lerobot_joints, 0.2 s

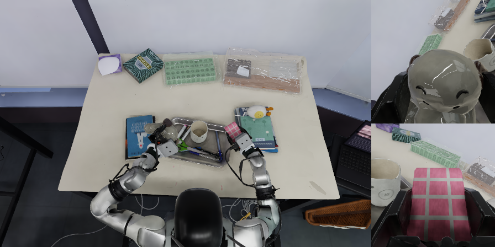R joints -27 -34 1 -5 19 23 23, 402 -147 145, 88 45 -16, 48 -84 27, 50. L joints -49 75 -21 -38 -44 45 -7, 348 104 237, 84 -47 -28, -52 -52 -68, 62. Camera -29 23 1052, 45 3 -89, 2 -100 -2
{"right_j1.pos": -26.7, "right_j2.pos": -33.6, "right_j3.pos": 1.1, "right_j4.pos": -5.3, "right_j5.pos": 18.7, "right_j6.pos": 23.0, "right_j7.pos": 23.4, "right_grip.pos": 61, "left_j1.pos": -49.3, "left_j2.pos": 75.3, "left_j3.pos": -20.7, "left_j4.pos": -38.1, "left_j5.pos": -43.9, "left_j6.pos": 45.5, "left_j7.pos": -6.7, "left_grip.pos": 77}

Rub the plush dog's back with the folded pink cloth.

{"right_j1.pos": -27.1, "right_j2.pos": -32.1, "right_j3.pos": -2.0, "right_j4.pos": -9.0, "right_j5.pos": 21.1, "right_j6.pos": 34.5, "right_j7.pos": 16.0, "right_grip.pos": 9, "left_j1.pos": -43.1, "left_j2.pos": 72.0, "left_j3.pos": -15.9, "left_j4.pos": -38.1, "left_j5.pos": -48.2, "left_j6.pos": 48.3, "left_j7.pos": 4.5, "left_grip.pos": 28}
